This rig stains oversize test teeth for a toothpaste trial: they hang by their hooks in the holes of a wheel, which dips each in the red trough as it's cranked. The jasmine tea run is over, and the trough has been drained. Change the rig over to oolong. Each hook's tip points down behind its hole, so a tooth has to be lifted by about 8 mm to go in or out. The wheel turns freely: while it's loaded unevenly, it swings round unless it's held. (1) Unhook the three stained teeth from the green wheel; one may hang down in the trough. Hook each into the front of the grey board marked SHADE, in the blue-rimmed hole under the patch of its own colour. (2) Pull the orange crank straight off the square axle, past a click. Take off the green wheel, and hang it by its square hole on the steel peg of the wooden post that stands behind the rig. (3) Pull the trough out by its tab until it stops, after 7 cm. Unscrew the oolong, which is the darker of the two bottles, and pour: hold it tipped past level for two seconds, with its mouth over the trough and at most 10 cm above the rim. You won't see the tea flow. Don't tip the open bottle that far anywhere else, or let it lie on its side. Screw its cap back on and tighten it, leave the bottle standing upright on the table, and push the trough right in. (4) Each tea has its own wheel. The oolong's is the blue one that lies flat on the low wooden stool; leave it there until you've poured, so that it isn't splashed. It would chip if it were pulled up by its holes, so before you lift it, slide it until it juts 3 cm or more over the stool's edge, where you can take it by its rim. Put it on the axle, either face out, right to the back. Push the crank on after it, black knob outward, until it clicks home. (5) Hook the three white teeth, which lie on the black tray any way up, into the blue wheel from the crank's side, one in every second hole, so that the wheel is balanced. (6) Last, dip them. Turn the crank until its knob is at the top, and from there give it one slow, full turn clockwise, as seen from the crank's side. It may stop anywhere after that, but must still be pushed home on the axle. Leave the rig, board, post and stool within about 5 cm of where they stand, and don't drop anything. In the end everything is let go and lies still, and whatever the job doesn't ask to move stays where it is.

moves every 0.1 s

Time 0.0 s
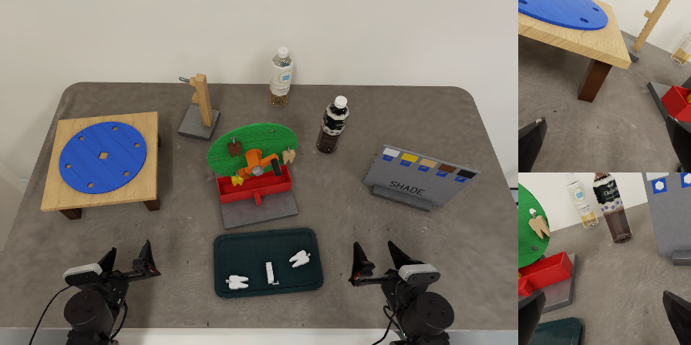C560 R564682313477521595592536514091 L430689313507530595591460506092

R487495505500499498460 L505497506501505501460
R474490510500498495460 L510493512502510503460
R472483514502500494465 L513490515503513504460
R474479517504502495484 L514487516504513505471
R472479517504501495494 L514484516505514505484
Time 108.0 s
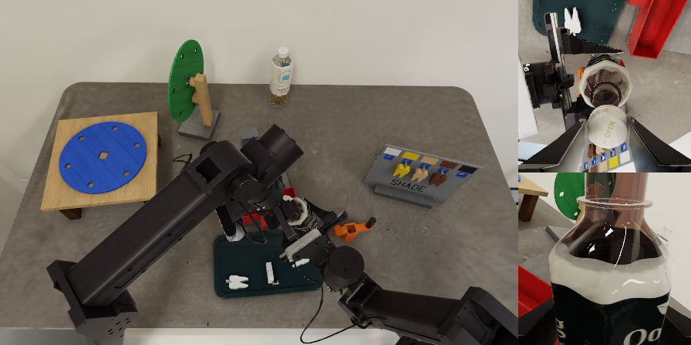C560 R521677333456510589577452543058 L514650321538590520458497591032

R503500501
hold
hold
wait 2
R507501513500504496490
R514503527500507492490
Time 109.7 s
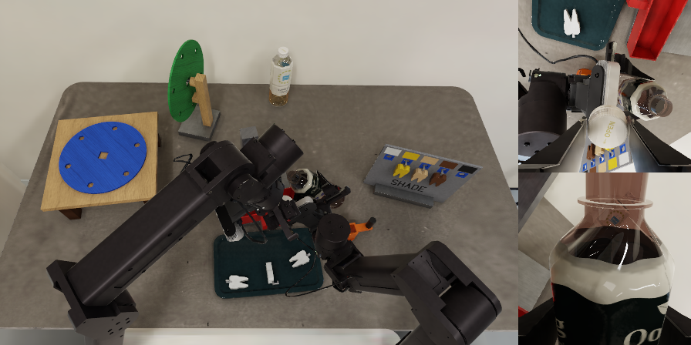C560 R531682354485512598572433519058 L514651321537591520458497591032

R503502509502505497490
R503503508501505497490
R503503507501505497490
R502503507501504497490
R502503507501504496490
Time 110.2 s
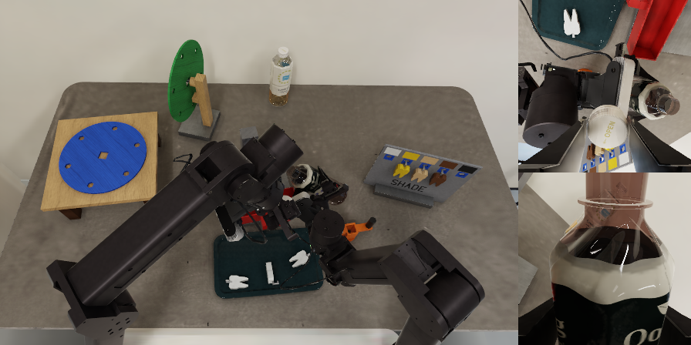C560 R533683358493511599571430513058 L514651321537591520458497591032

R501502504502501481490
R500500501502498466490
R500500500502497457490
R499501500502496455490
R499502500502496454490
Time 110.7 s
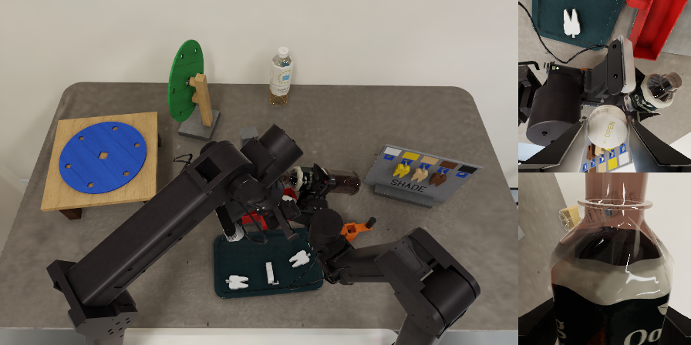C560 R533683358494510599525404511058 L514651321537591520458497591032

R498502500502496454490
R498502500502496454490
R499502500502496454490
R499501500502497470490
R499502500501499486490
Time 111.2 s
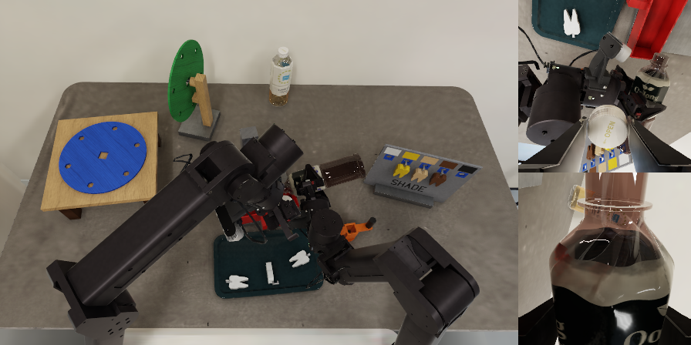C560 R533683359494509599467406507058 L514651321537591520458497591032

R499502500500500495490
R499503500
R499502500
R498502500
R499502500
